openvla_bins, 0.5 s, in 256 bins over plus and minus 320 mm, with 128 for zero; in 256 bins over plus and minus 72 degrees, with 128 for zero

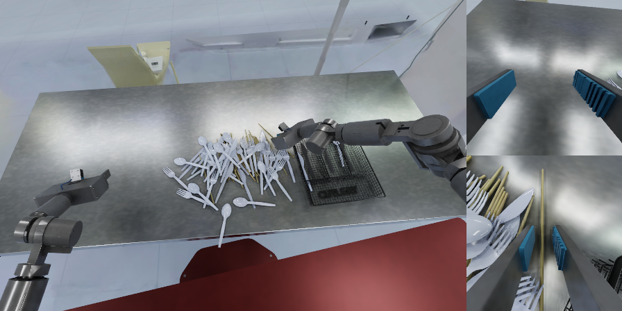R 183 -72 934, -34 4 94, 80 -52 31, 23. L -459 70 733, -15 -27 95, 97 -20 10, 74. Base. Head -11 60. Camera 787, -1 -51 -86

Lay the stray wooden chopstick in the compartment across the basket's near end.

127 128 127 128 128 127 80 128 128 128 128 128 128 255 128 128 128 128 128
